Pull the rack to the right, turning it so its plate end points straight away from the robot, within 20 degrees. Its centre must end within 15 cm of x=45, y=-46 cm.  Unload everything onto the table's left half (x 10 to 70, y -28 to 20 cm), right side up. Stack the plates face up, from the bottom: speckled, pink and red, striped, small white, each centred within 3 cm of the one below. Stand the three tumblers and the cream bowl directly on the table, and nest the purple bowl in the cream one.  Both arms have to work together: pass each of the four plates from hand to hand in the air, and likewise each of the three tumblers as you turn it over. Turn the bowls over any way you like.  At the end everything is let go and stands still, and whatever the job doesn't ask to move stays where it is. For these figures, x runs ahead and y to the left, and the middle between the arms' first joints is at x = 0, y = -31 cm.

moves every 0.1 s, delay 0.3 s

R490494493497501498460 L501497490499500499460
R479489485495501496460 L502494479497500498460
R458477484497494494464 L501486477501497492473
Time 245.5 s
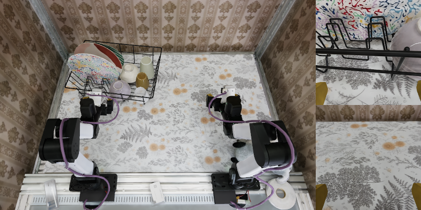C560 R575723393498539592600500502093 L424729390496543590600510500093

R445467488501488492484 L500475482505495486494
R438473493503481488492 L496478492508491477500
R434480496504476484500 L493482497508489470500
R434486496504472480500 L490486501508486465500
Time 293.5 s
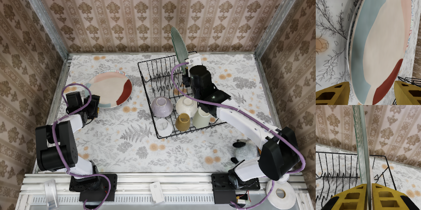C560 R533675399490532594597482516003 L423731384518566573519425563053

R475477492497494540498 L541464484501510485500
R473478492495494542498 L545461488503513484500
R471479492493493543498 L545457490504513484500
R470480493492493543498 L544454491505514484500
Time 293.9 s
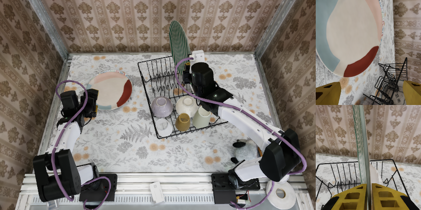C560 R531672398486531594599498516003 L427715380522557579519418554063

R469483493491493542498 L543452491505514484500
R469485494489493542498 L542450493505514485500
R469485494489494541498 L542448495506514485500
R469482494488494541498 L540449499507513486500
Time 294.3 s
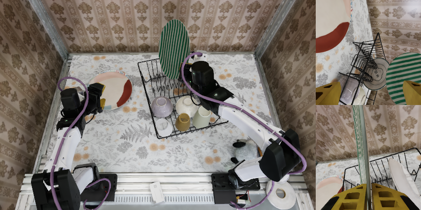C560 R525671397472533590592536516003 L441696378541539582514408537063

R470480494488494541498 L538452503507512487500
R470478494488494541498 L533468511503508490500
R470477494488494541498 L531482519500505493500
R471475495488495540498 L524500522495502496500
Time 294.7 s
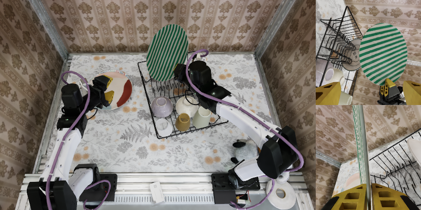C560 R518674396461536585576565508003 L453679376557523579506403524063

R472472497489495539498 L518511522492500498500
R477470498493497534498 L508512518493498499500
R481468500496498529499 L503510514494497500500
R486466500501498522498 L501508512494497500500
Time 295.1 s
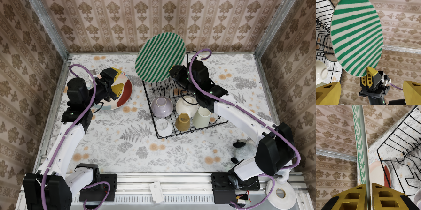C560 R512678394450539577553584492003 L463671378566514574501402518063

R489466500504497517498 L501509511494497500500
R490465500507497513498 L501509511494497500500
R491465501508497512498 L501510511494497500500
R492466501508497511498 L500509508494497500500
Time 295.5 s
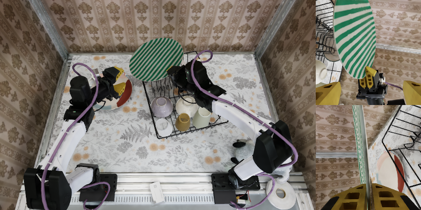C560 R509679394445539574538590481003 L465672380566514573501402518063

R492466501509497510498 L499507505495498500500
R493468500508497509498 L499505502497499501500
R495473500508498507498 L500506500497499501500
R497479500506499505498 L500507499
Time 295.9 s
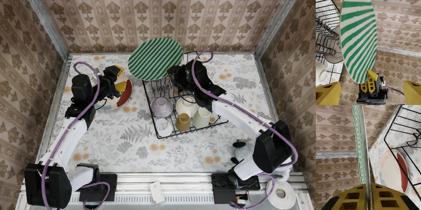C560 R509679394444537574534592480003 L465673382565516574500402521063

R499486499504499503498 L501505499
R500491498 L500503499
R501494498
R502496498
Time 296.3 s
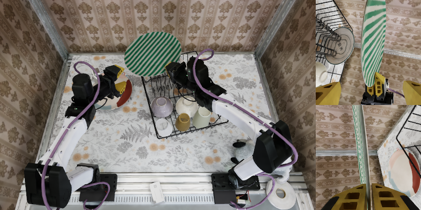C560 R506673395440529574528595486003 L465673383564518575500403523063

R502496498
R502496498
R502497499
hold
hold
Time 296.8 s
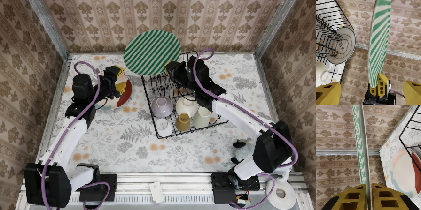C560 R506671395439528574527595487003 L465674383564519575500403524063

R500503500
R500502500
R500502500
R500502500
R500503500
R500503500
R500503500
R500503500
R500502500 L506494509508499499500
R500502500 L512489518515496498500
R500503500 L520496527515496497500
R500503500 L523506531511496497500
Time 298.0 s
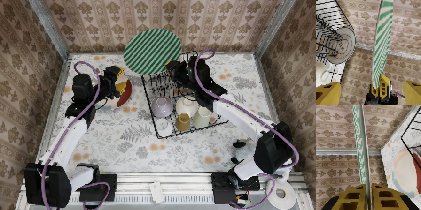C560 R506670394439527574527596488003 L465674383564518575500403524063

R500503500 L519508529506497498500
R500502500 L515506524503497498500
R500502500 L507497516502497498500
R500502500 L504490511503498498500
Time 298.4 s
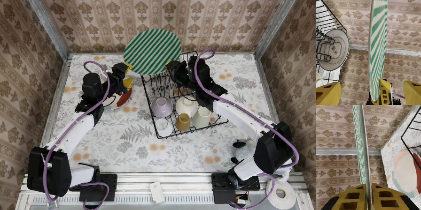C560 R506670394439527574527596488003 L473676389565512576500401515063

L501485508504498497460
L500487507504498497460
L500490506503499498460
L500491506502499498476
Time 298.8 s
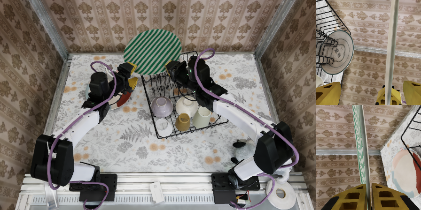C560 R507670394439527574527595487003 L476679393564513576501401516054

L500493506501499498487
L500497505
L499500504
L499501503502499502500
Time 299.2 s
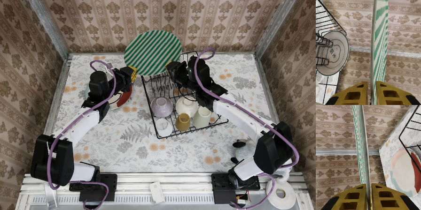C560 R507671394439528574527595486003 L476677393564510576498401514003

R500501500501500499538 L498502502502499502498
R499502500500500499538 L498502501502499503498
R503503496499500499525 L497502500
R506507491497501498500 L497496497501500500498
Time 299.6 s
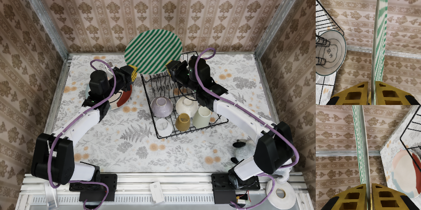C560 R507670395439527575527595487009 L476676394564509576497401514002

R516507483497502496500 L484500497499498500498
R525508476496504493500 L471505495498497501498
R529514477498506484500 L448510494497494502498
R529524485499509476500 L431516492495491503498
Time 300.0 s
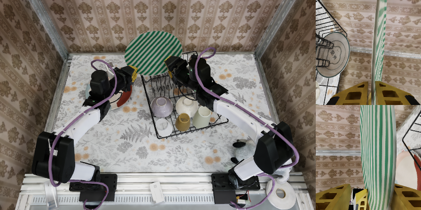C560 R507669395439526575527596489040 L476678395564511576500401514002

R524548495497511465500 L429518485496491502498
R520567500494511458500 L437511478500494501498
R520569503494511454500 L443509473503495501498
R520567505494510452500 L444510473505495502498
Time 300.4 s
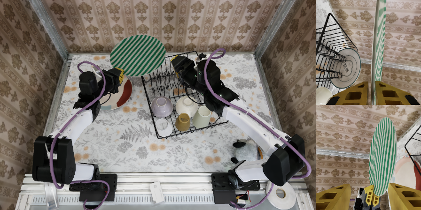C560 R513661389442522579531595496040 L461684397555517582503402519002

R520565505494510451500 L452516477507493504498
R520562504495509451500 L461520482509492506498
R521560502495509451500 L480526489511493506498
R522558502494508451500 L490531496513493506498
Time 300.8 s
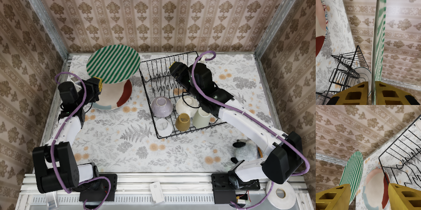C560 R517670390461535585564577498040 L432695391537526589503404526002

R523556501494508450500 L496538500511495504498
R523554501494508450500 L497537500509496502498
R523553500493507450500 L499523501510499501498
R523552499493507450500 L501512502510501500498
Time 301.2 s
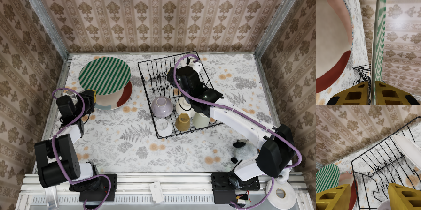C560 R519679392480543588588547497040 L424713386527530592507405529002

R524550498493507450500 L502497502511502500498
R524548497493507450500 L502491501509501499498
R523547497493507450500 L503485500509502498498
R523545497493506450500 L504484499508502498498
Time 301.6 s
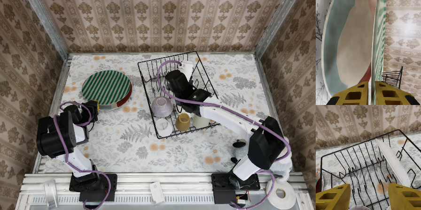C560 R521686394501544590599511494040 L423732385523535591506407535002

R522544499492506453500 L505486498506502497498
R521542500492505456500 L506487498506502497498
R521539504492506465500 L506487497505502497498
R521536507492507473500 L505487497505502497498
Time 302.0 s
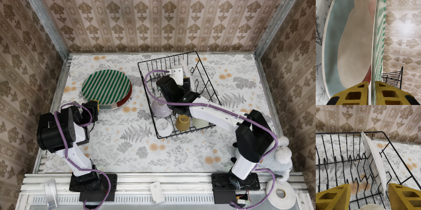C560 R524695395520541589595471492040 L422732386523533591507406532002

R521530507493507481500 L504488498505502497498
R520526506494507486500 L505488500505502497498
R520523502495507489500 L504488501504502498498
R516522499495506490500 L503492501503501499498
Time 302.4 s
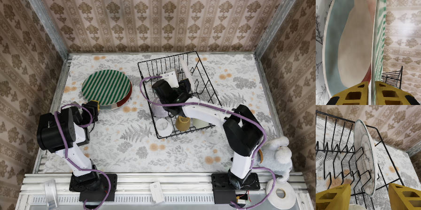C560 R525702397531538587584447493040 L423732385523532592507405532002

R514523496495505490500 L501496500
R514523495495505491500 L501497500
R514523495495505491500 L500498500
R514524495495505491500
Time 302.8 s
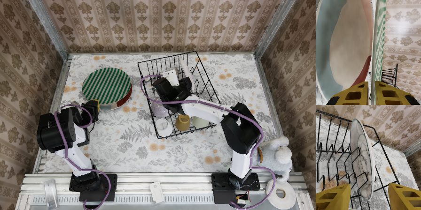C560 R527702400533537587583445492040 L424730385525529592506404529002

R513522495495504491500
R512518494495503493500
R510512494496502495500
R508510495497502497500
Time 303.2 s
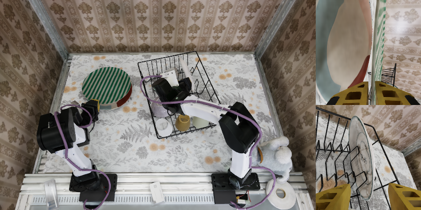C560 R528704400536536586581442491040 L424729385525528593505404527002

R505507496498501498500
R502505498
R500503499
hold
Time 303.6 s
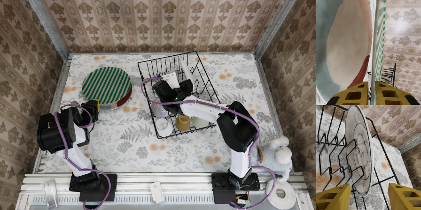C560 R530707399540537584578438490040 L424729385525528593505404527002

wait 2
R501501504500501500500 L498503503501500501498
R503501509 L497506506503500502498
R505502514500503500500 L498514508503500502498
R506500518501504501500 L498524508
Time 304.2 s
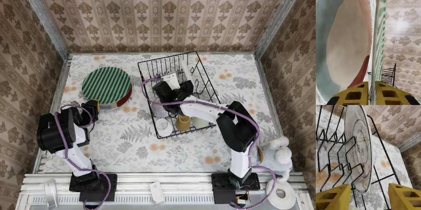C560 R531708399540537584577437490040 L424729385525528593505404527002

R504497520502504502500 L498526506500500502498
R504495519502504502500 L498521506501500502498
R504495520502504502500 L498512506502500502498
R505496520502504502500 L497508506501500502498
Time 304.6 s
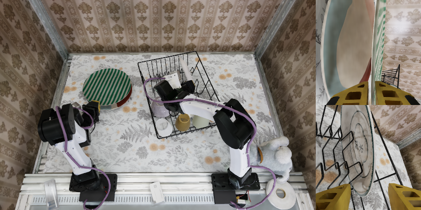C560 R534712401545538581576435489040 L424734386525528593505404528002

R504496517502503502500 L497510505498500501526
R502495513502502502500 L497513504496500501526
R498492509502501502500 L499521500488499500518
R495490508503500503500 L500533493478499500500
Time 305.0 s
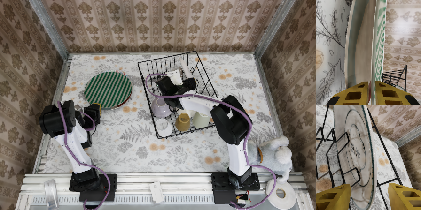C560 R536713406548538579575435486040 L424738385525530592505404529002

R495489506503500503500 L500534490470499501500
R495490506503500503500 L501535487465499503500
R495490506503500503460 L501532486464499505500
R495490506503500502460 L501532484463499506500
